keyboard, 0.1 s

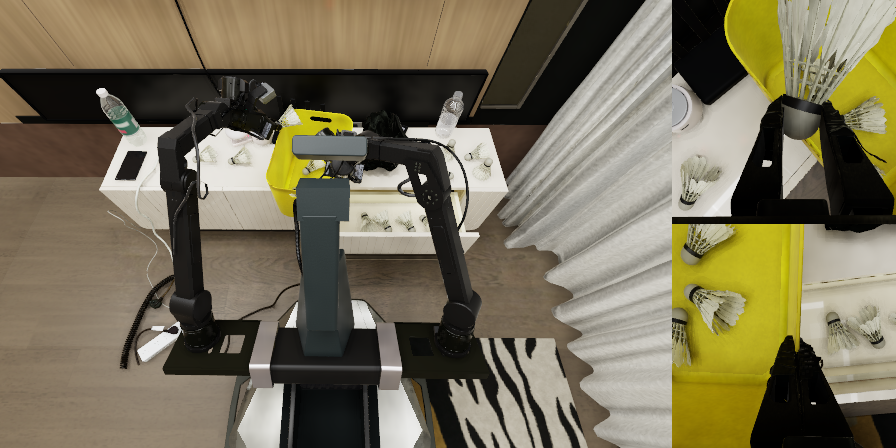R 24 767 597, 4 82 57, 99 6 -16, 3. L -179 708 728, 55 66 51, 67 1 -74, 23. Camera 950, 0 88 48, 100 0 0

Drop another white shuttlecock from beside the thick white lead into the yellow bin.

R> x3 L> d6 r3 x23
